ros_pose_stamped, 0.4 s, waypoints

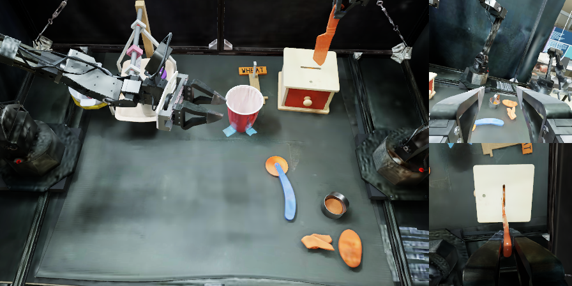R 256 -272 296, 3 18 -98, 100 -8 1, 5. L -21 -2 283, -15 -99 0, -94 15 29, 46. Camera -427 -3 812, 52 1 -85, 3 -100 0
right_pose: {position: {x: 0.2562, y: -0.2719, z: 0.2964}, orientation: {x: -0.733, y: -0.674, z: -0.071, w: 0.059}}
right_gripper: {position: 0.0047}
left_pose: {position: {x: -0.0212, y: -0.0020, z: 0.2825}, orientation: {x: 0.534, y: -0.462, z: 0.376, w: 0.600}}
left_gripper: {position: 0.0455}

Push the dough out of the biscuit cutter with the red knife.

right_pose: {position: {x: 0.2597, y: -0.2714, z: 0.2903}, orientation: {x: -0.736, y: -0.671, z: -0.064, w: 0.060}}
right_gripper: {position: 0.0000}
left_pose: {position: {x: -0.0212, y: -0.0019, z: 0.2827}, orientation: {x: 0.534, y: -0.462, z: 0.376, w: 0.600}}
left_gripper: {position: 0.0442}
